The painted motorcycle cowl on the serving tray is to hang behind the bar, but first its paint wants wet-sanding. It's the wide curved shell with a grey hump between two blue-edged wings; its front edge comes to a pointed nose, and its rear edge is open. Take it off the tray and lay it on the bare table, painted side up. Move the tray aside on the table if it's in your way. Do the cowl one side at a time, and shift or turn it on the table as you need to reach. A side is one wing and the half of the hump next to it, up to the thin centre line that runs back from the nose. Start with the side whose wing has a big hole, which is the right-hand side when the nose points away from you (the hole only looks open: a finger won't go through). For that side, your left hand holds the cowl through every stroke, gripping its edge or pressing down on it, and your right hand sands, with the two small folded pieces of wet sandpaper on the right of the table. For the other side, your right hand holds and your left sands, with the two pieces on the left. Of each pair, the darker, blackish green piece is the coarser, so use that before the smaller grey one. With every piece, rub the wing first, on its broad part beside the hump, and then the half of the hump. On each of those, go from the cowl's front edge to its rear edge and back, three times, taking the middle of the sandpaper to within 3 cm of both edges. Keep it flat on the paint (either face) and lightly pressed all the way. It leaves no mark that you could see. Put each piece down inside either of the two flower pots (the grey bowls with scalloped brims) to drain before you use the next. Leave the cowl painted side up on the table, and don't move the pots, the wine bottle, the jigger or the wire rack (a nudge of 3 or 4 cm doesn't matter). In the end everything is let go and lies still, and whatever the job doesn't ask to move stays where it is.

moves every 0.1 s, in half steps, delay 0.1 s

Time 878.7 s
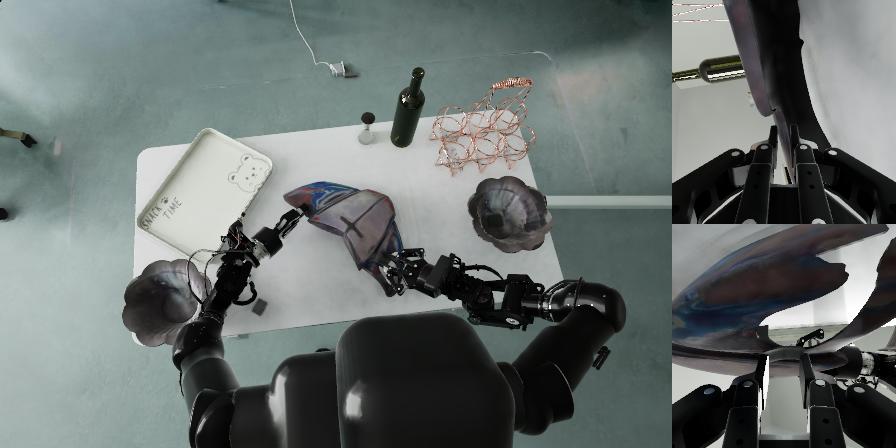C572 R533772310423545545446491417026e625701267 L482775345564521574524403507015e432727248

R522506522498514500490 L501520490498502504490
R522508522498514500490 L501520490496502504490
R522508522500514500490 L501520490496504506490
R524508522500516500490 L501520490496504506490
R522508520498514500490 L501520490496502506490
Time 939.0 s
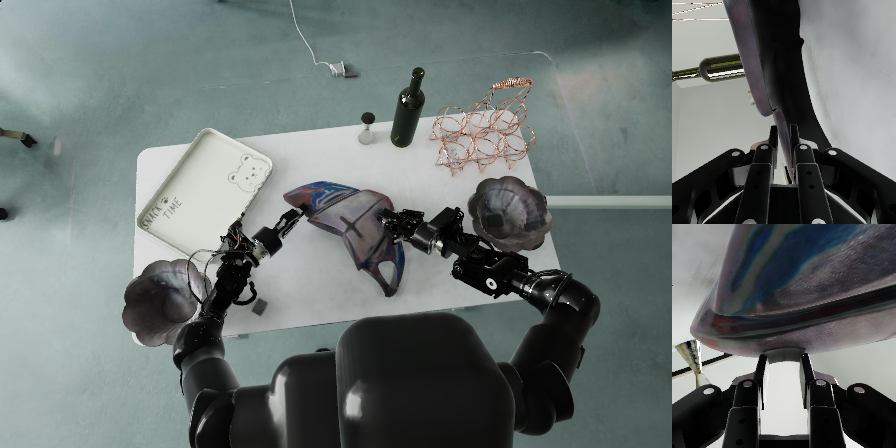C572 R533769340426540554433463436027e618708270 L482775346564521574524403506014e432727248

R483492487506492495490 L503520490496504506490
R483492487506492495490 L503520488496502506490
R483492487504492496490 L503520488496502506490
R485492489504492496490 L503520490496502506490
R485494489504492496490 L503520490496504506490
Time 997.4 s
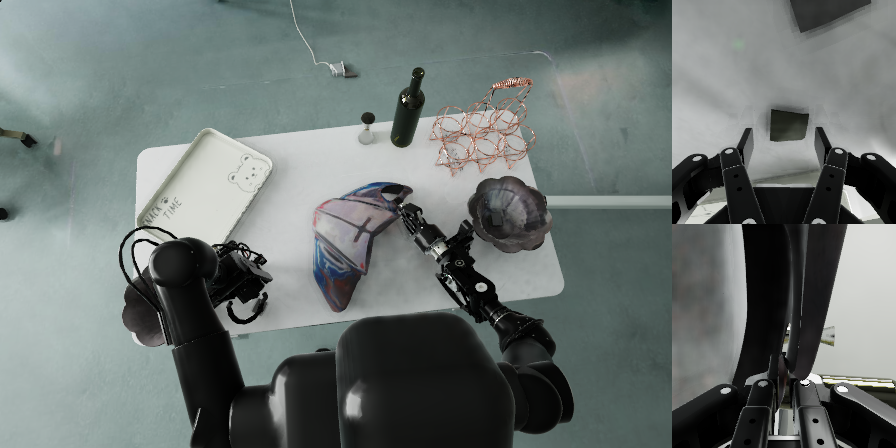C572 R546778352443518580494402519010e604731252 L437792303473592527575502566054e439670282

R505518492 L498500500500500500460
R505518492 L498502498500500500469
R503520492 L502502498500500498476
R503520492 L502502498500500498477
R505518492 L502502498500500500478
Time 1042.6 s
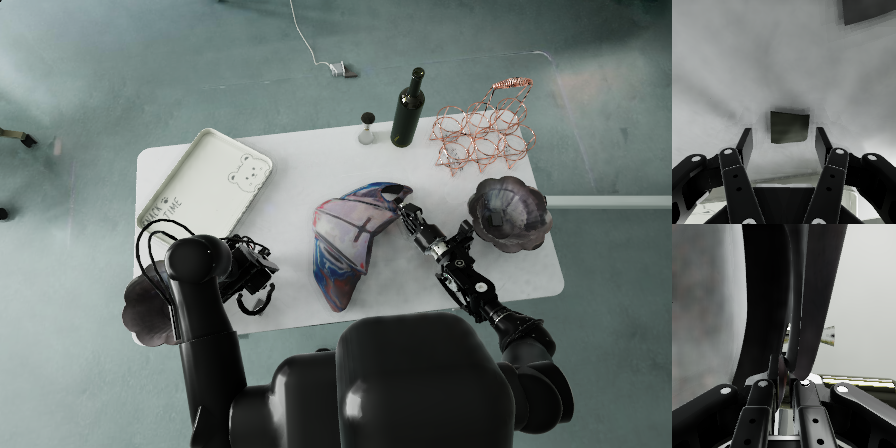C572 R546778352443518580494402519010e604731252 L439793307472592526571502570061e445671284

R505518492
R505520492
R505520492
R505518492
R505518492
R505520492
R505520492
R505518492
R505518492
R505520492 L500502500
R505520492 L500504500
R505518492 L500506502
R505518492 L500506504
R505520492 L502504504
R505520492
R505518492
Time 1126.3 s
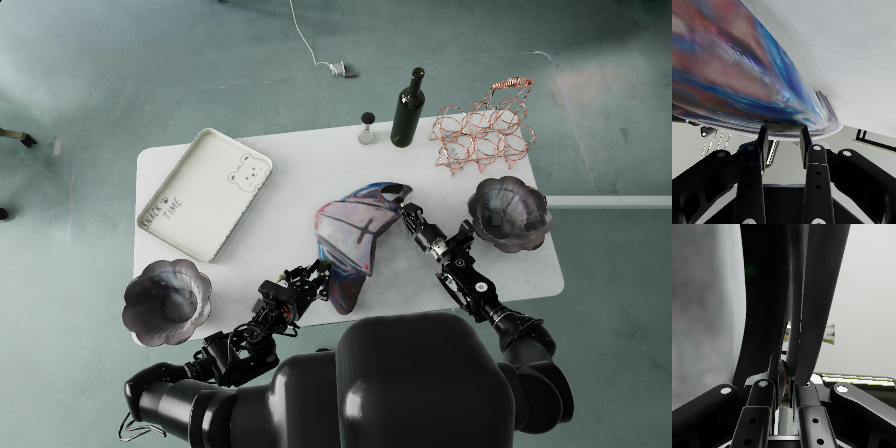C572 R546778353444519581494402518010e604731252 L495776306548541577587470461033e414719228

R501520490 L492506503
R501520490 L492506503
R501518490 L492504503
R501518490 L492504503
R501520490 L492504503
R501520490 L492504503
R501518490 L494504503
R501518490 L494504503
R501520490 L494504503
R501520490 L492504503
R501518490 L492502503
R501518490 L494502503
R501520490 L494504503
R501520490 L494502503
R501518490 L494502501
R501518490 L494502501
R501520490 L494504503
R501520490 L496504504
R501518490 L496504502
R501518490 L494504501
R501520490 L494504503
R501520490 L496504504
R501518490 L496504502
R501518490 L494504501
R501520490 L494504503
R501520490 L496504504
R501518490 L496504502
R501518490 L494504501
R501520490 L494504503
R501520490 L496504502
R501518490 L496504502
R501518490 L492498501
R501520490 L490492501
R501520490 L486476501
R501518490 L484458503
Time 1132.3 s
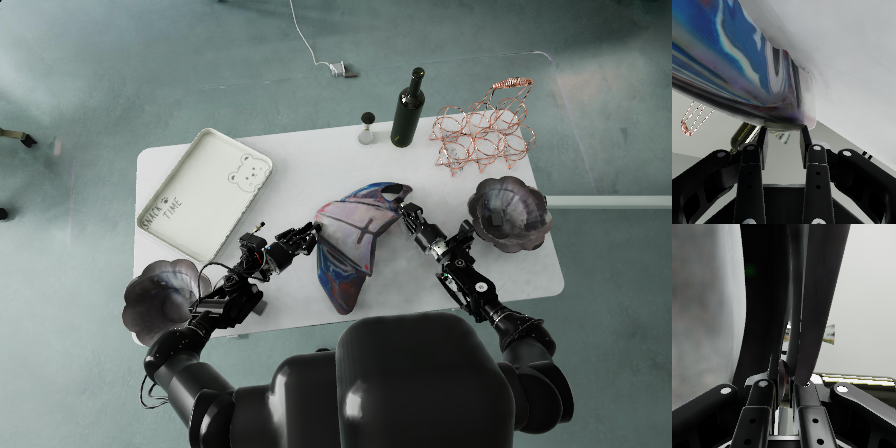C572 R546778353444519581494402518010e604731252 L489778333564531570571441462033e421721244

R501520490 L512496499
R501520490 L512496499
R501518490 L512496499
R501518490 L512496499
R501520490 L512496499
R501520490 L512496499
R501518490 L512496499
R501518490 L512496499
R501520490 L510496499
R501520490 L510496499
R501518490 L516490495502506498490
R501518490 L521482494502508498490
R501520490 L525480490505510506490
R501520490 L529478488509510513490
R501518490 L533476487511510515490
R501518490 L537474487511510517490
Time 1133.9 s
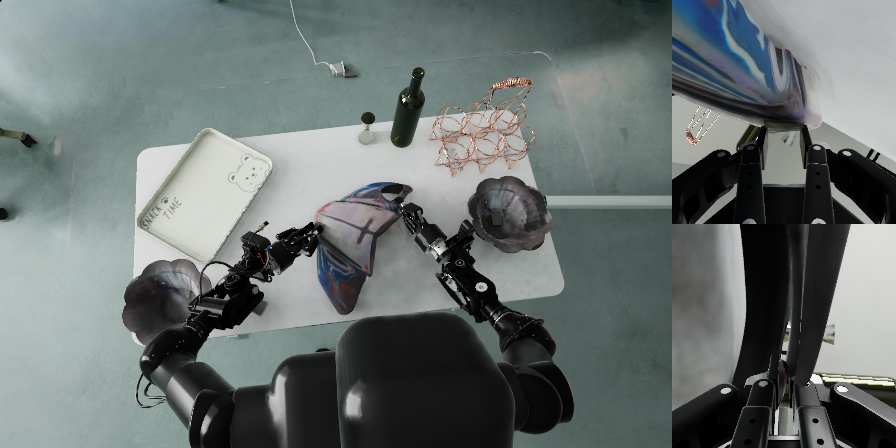C572 R546778353444519581494402518010e604731252 L491776332564534569574447457033e420719244

R501520490 L533478487511508517490
R501520490 L533478487509510515490
R501518490 L531482487507508513490
R501518490 L533482487507508513490
R501520490 L533484485505510510490
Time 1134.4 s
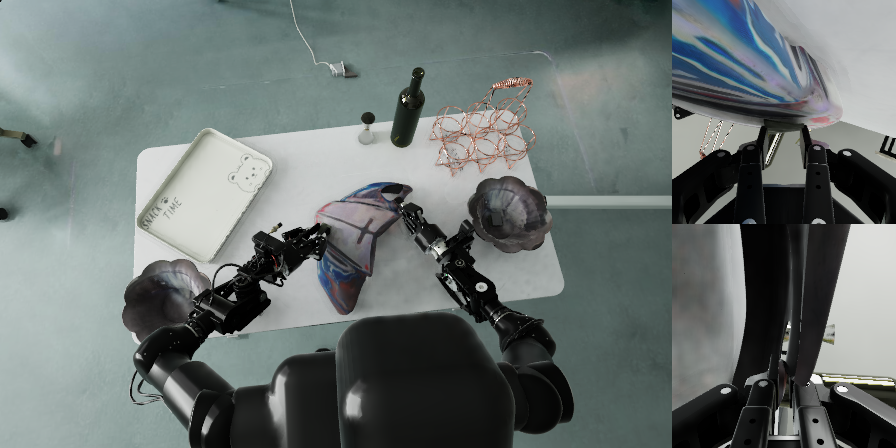C572 R546778353444519581494402518010e604731252 L495773330561539569579462451033e418717245

R501520490 L533484487503510508490
R501518490 L529486486503508508490
R501518490 L531486485503508506490
R501520490 L531486485503508506490
R501520490 L531488487502508504490
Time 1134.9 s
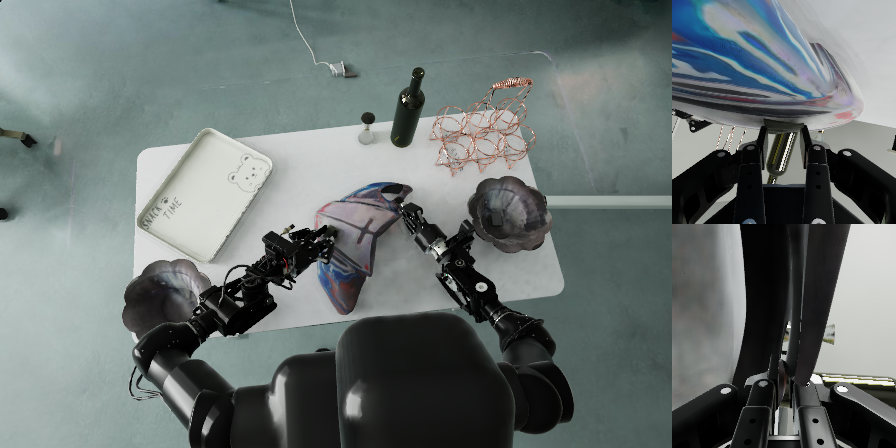C572 R546778353444519581494402518010e604731252 L500772327561543567579471447033e418716247

R501518490 L533488485502508502490
R501518490 L531488485502508502490
R501520490 L534488483502508502490
R501520490 L531488485502508502490
R501518490 L534488483502508504490
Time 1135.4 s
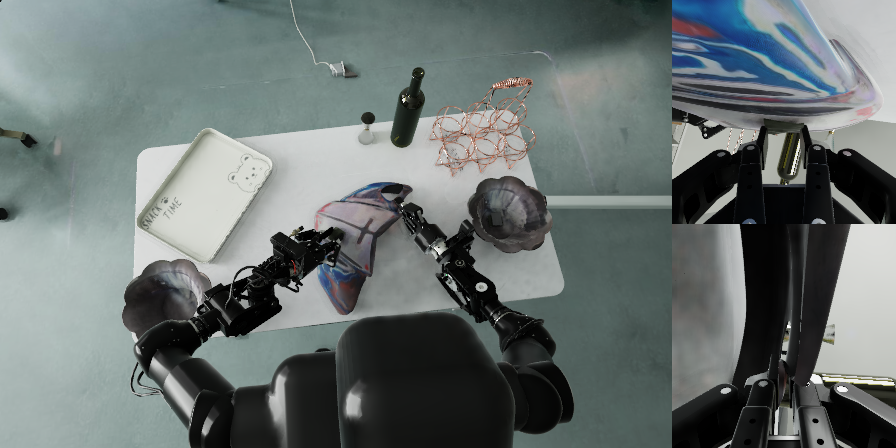C572 R546778353444519581494402518010e604731252 L504770325561545565578475443033e418716248

R501518490 L534488483502508504490
R501520490 L536488481504508504490
R501520490 L532490483504508504490
R501518490 L532490483504508502490
R501518490 L531490485504508502490
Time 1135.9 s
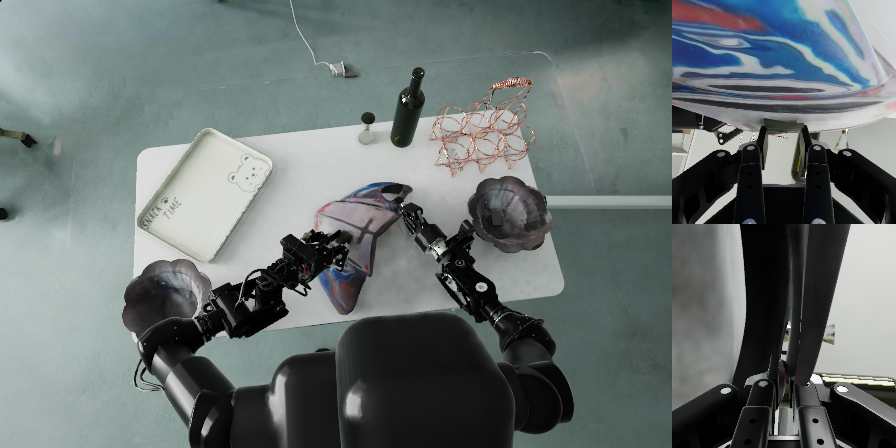C572 R546778353444519581494402518010e604731252 L509769323561546564577481440033e420716250

R501520490 L532490483504508504490
R501520490 L532490483506508504490
R501518490 L532492483506506504490
R501518490 L532492483506506504490
R501520490 L534492481506508504490
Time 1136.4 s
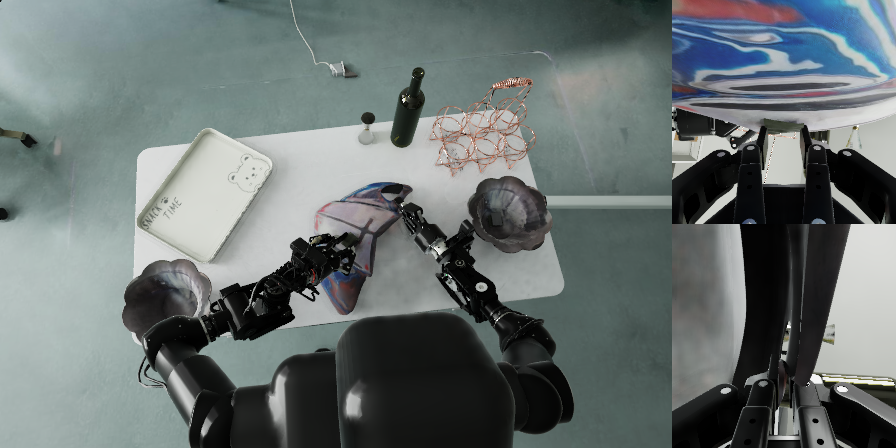C572 R546778353444519581494402518010e604731252 L513768321561547564576488437033e421717251

R501520490 L532492483504508504490
R501518490 L530494482504506502490
R501518490 L530494480506506502490
R501520490 L530494480502508502490
R501520490 L530494482500508502490
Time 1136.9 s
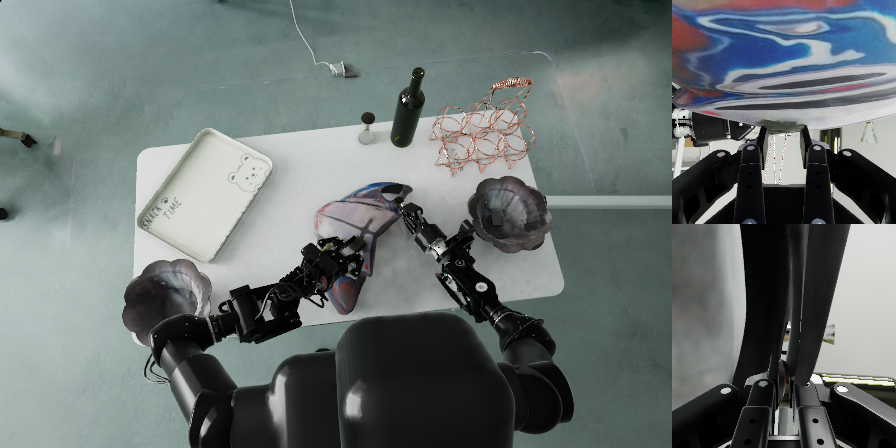C572 R546778353444519581494402518010e604731252 L518768318561547564574494433033e424718252

R501518490 L527494484502506504490
R501518490 L525494484503506506490
R501520490 L523494484502506504490
R501520490 L521496486503506508490
R501518490 L521498486507504515490
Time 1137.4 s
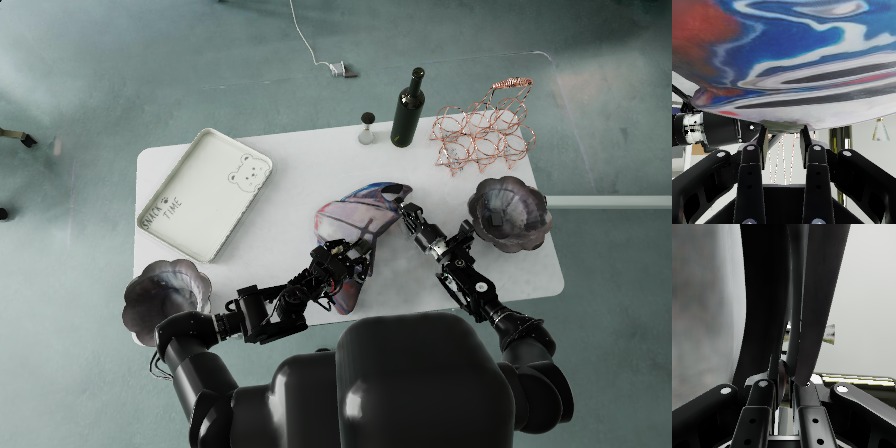C572 R546778353444519581494402518010e604731252 L522767316560549564573500432033e426719254

R501518490 L523498484509504517490
R501520490 L525500484509504517490e528524496
R501520490 L519500486503504508490e519524488
R501518490 L513502487
R501518490 L509502491
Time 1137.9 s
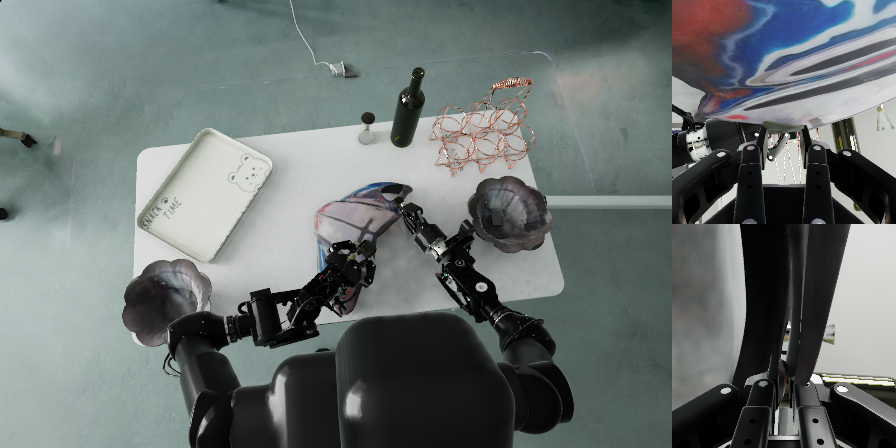C572 R546778353444519581494402518010e604731252 L524767315554552567572514432033e431722254

R501520490 L509502491
R501520490 L509502491
R501518490 L509502491
R501518490 L509502491
R501520490 L509502491
R501520490 L507502493
R501518490 L505502492
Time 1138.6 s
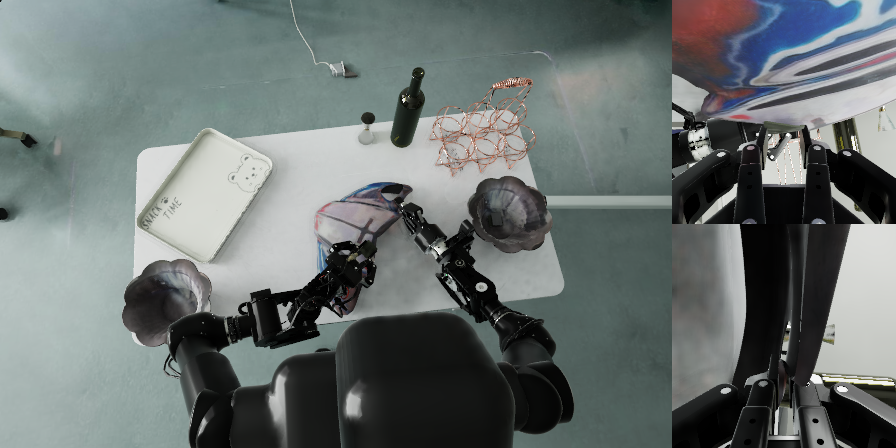C572 R546778353444519581494402518010e604731252 L525767315554552566572513431033e431722254

R501518490 L505502492
R501520490 L505502492
R501520490 L505502492
R501518490 L505502492
R501518490 L505502492
R501520490 L505502492
R501520490 L505502492
R501518490 L505502492
R501518490 L504502494
R501520490 L504502494
R501520490 L504502494
R501518490 L504502494
R501518490 L504502494
R501520490 L504502494
R501520490 L504502494
R501518490 L504502494
R501518490 L504502494
R501520490 L504502494
R501518490 L504502494
R501518490 L504502494
R501520490 L504502494
R501520490 L504502494
R501518490 L504502494
R501518490 L504504494
R501520490 L504504494
R501520490 L504504494
R501518490 L504504494
R501518490 L504504494
R501520490 L504504494
R501520490 L504504494
R501518490 L502504494
R501518490 L502504494
R501520490 L502504494
R501520490 L502504494
R501518490 L502504494
R501518490 L502504494
R501520490 L502504494
R501520490 L502504494
R501518490 L492502497
R501518490 L482502503498498496490
R501520490 L475504508497496492490
R501520492 L473504512495496488490
R503518492 L471504516497496490490
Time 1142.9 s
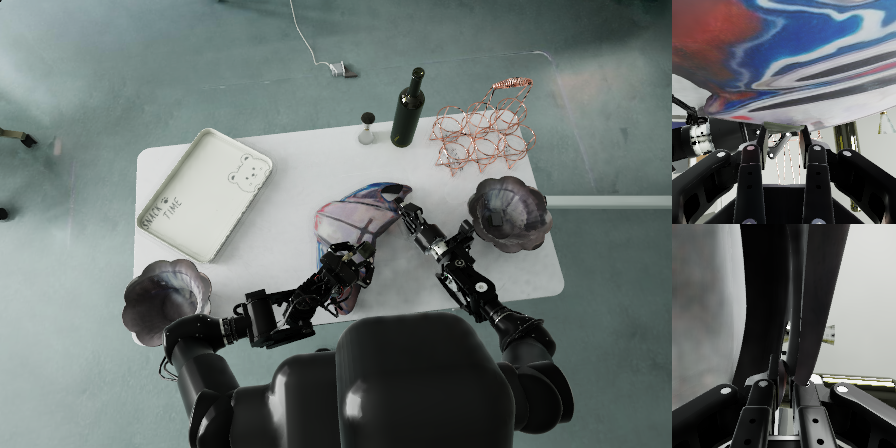C572 R546778352444519580494402518010e604731252 L523767314558550565572507431033e428722253

R503518492 L468504519499494494490
R503520492 L470504518496492498490e489500485
R501520492 L470504518496492500490e491500487
R503518492 L473506514496494498490
R503518492 L471506516496494498490
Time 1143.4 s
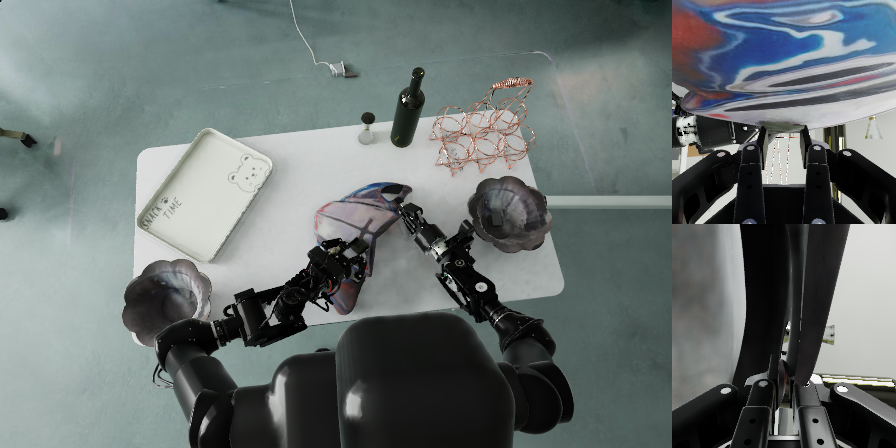C572 R546778352444518580494402518010e604731252 L519767317559548565574500433033e425721250

R503520492 L470506518494494498490
R503520492 L468508519494494498490
R503518492 L466508521496494498490
R503518492 L466508519496492496490
R503520492 L471506516496492496490
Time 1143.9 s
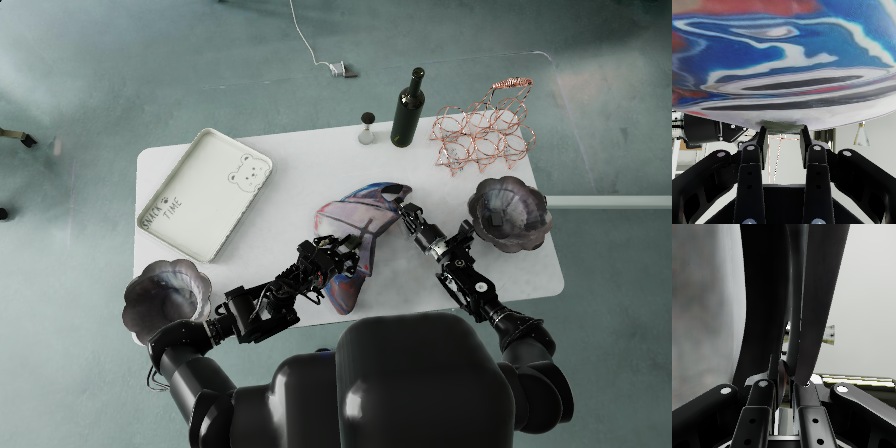C572 R546778352444518580494402518010e604731252 L514768320559548564576493435033e423720249

R501518492 L473506516496494496490
R503518492 L475506516496494496490
R503520492 L473508516498494496490
R503520492 L473508514498494496490
R503518492 L473508516496494496490
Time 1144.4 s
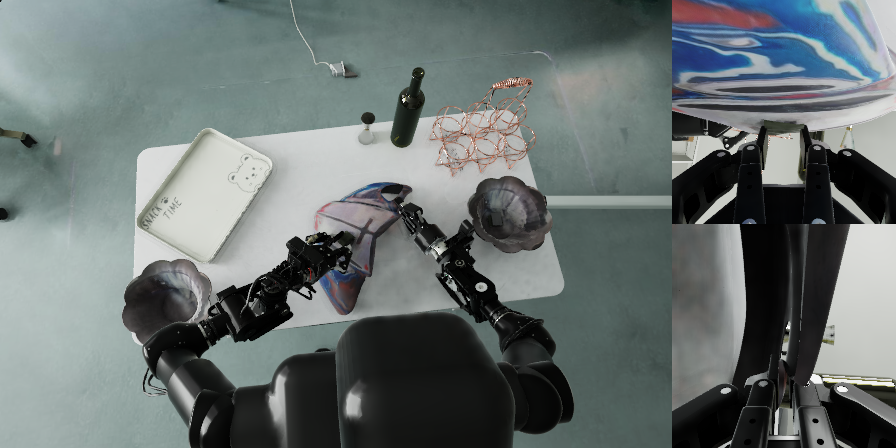C572 R546778352443518580494402518010e604731252 L510769322560547565578486439033e421719247

R503518492 L473508516498494496490
R503520492 L473508516498494498490
R501518492 L473508514498494498490
R503518492 L473508514500494498490
R503520492 L473508514500492498490
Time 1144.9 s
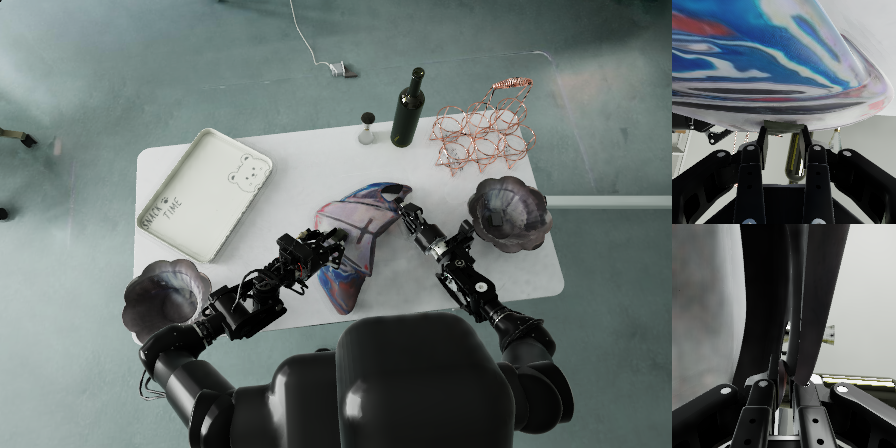C572 R546778352443518580494402518010e604731252 L505770325560545566579481442033e420719246

R503520492 L475508512500492498490
R503518492 L475508512500494496490
R503518492 L475508514499494494490
R503520492 L473510514499494494490
R501520492 L475510514499494494490
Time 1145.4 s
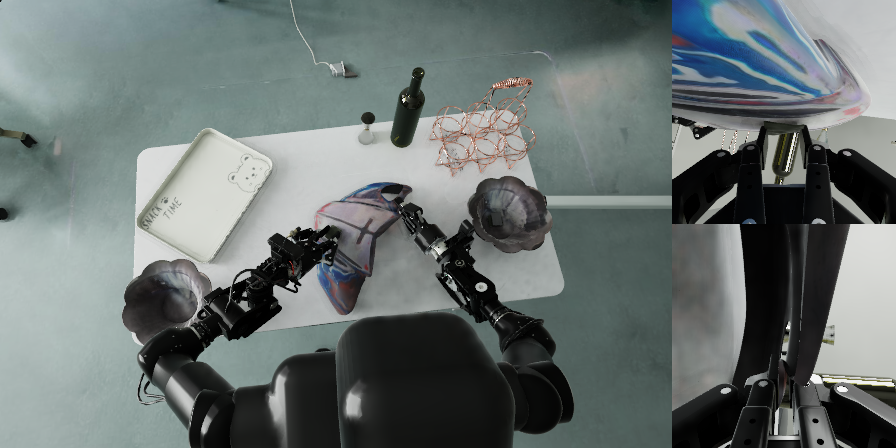C572 R546778352443518580494402518010e604731252 L501772327559543569580477445033e419719244

R503518492 L475510514499492492490
R503518492 L475512514497492492490
R503520492 L479510510495494488490
R503520492 L477512512495494488490
R503518492 L477512512493492485490
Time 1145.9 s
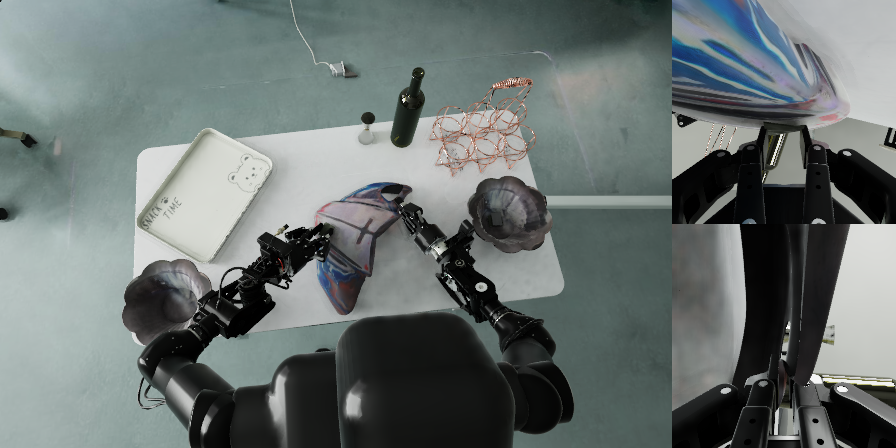C572 R546778352443518580494402518010e604731252 L496773330560539570580467450033e419720243

R503518492 L479512510491494483490
R503520492 L481512508493494483490
R501520492 L483512509493494487490
R503518492 L490508505495496490490
R503518492 L490506505495498488490
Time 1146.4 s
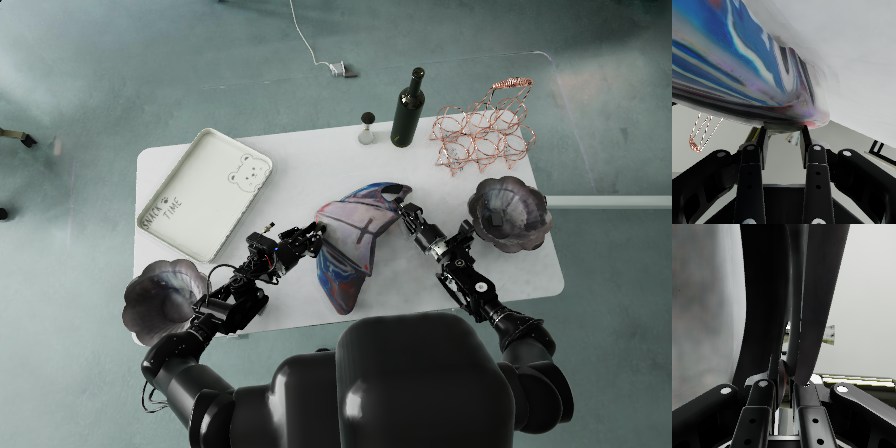C572 R546778352443518580494402518010e604731252 L492776332562535571576453456033e421721242

R503520492 L489506507494500481490
R503520492 L489506509492500481490
R503518492 L493504507495500490490
R503518492 L502498504
R503520492 L506496504
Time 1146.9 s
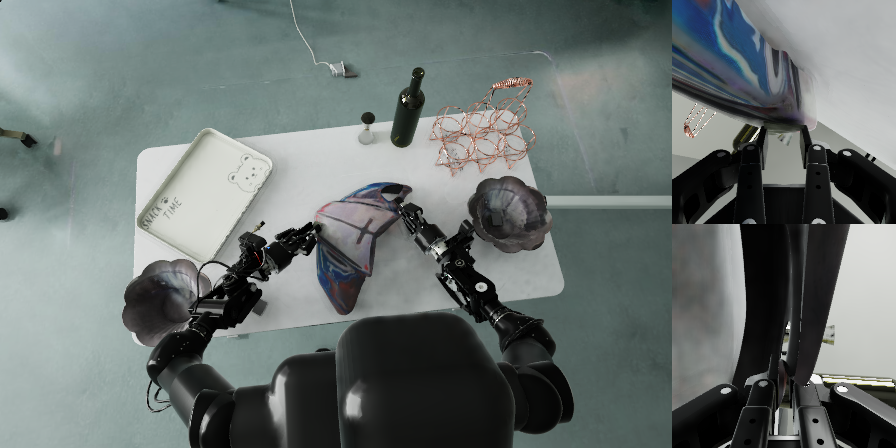C572 R546778352443518580494402518010e604731252 L489778333565531569570441460033e422723242

R503520492 L506494502
R503518492 L508494503
R503518492 L508494503
R503520492 L506494502
R501520492 L506494502
R503518492 L506494502
R503518492 L506494502
R503520492 L506494500
R503520492 L504496500
R503518492 L504496500
R503518492 L504496500
R503520492
R501520492
R503518492
